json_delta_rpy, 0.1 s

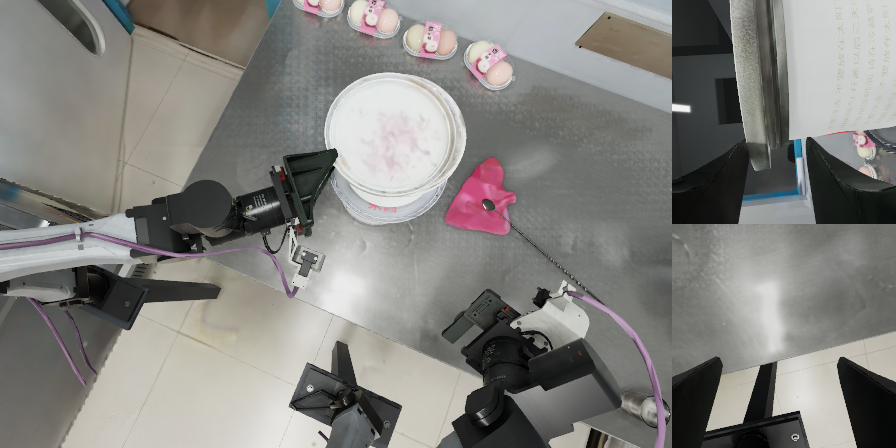R 243 -436 238, 55 -14 -82, -26 -97 0, 86. L 374 -110 324, 68 -73 -11, -6 8 -99, 42. Camera 208 -192 824, 17 7 -98, 40 -92 0

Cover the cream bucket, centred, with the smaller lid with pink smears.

{"right": {"grip": 1.00}, "left": {"position": {"x": -1.4, "y": 1.4, "z": -0.1}, "grip": 0.49}}
